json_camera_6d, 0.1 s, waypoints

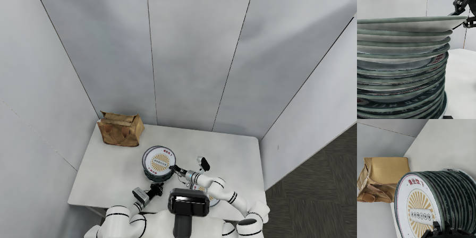R -40 286 1251, -68 -10 72, 46 71 53, 9. L -101 408 1346, 61 -40 69, 76 55 -35, 0. Camera 1387, 2 -54 -84
{"right": {"position": [-0.040, 0.286, 1.251], "rotation": [0.566, -0.695, 0.444, 0.460, 0.713, 0.529], "gripper": 0.009}, "left": {"position": [-0.101, 0.408, 1.346], "rotation": [0.238, -0.734, -0.636, 0.756, 0.551, -0.353], "gripper": 0.000}}

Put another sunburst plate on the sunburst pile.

{"right": {"position": [-0.040, 0.284, 1.248], "rotation": [0.565, -0.696, 0.443, 0.463, 0.712, 0.528], "gripper": 0.000}, "left": {"position": [-0.102, 0.407, 1.346], "rotation": [0.237, -0.728, -0.643, 0.754, 0.555, -0.351], "gripper": 0.001}}
